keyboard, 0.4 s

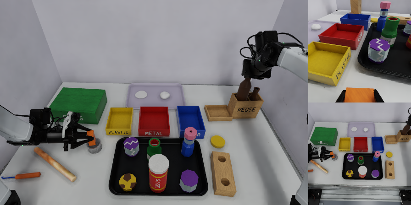R 408 449 699, 14 74 66, -98 0 20, 24. L -244 591 482, 93 27 24, 25 1 -97, 31. Camera 677, 1 66 75, 100 -1 0

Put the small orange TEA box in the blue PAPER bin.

R> r1 w1 x24 L> x31
